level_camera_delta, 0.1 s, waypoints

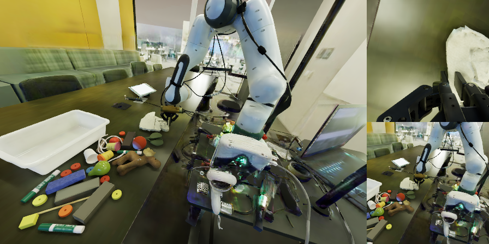R -37 501 778, 0 100 0, -100 0 -8, 15. Camera 531, 8 52 85, 99 -15 0

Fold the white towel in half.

R501509501500499500485
